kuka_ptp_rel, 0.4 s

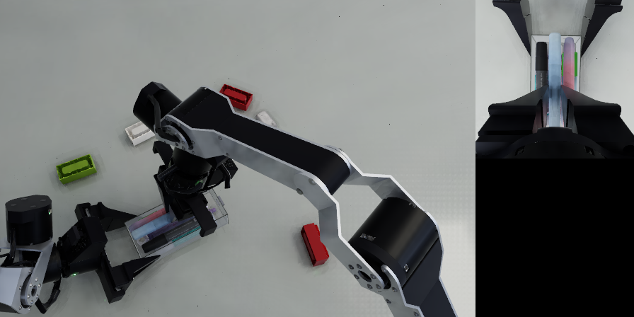R joints 44 131 107 -59 -18 108, 301 71 68, -15 31 -94, 90 44 1, 14. L joints -7 107 22 36 46 39, 277 123 24, 35 -78 -52, 91 41 1, 72. Camera 31 -16 719, 49 -3 -87, -7 -100 0

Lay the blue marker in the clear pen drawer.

R: PTP_REL {A1 -0.02, A2 1.04, A3 0.25, A4 0.71, A5 0.18, A6 -0.13}
R: GRIP(0.0)
L: GRIP(62.7)
